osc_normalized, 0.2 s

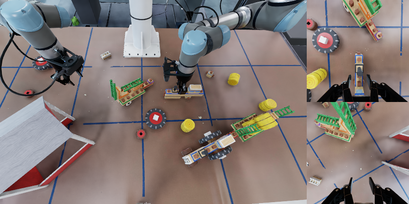R 423 -320 172, 0 0 -100, 86 -51 0, 55. L 446 201 101, 0 7 -100, -100 3 0, 55. Camera 803 5 700, -42 7 -90, 6 100 5

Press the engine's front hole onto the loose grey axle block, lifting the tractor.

[0.000, 0.000, 0.000, 0.000, 0.000, 0.000, -0.26, -0.002, 0.000, -0.002, 0.000, 0.000, 0.000, -0.26]
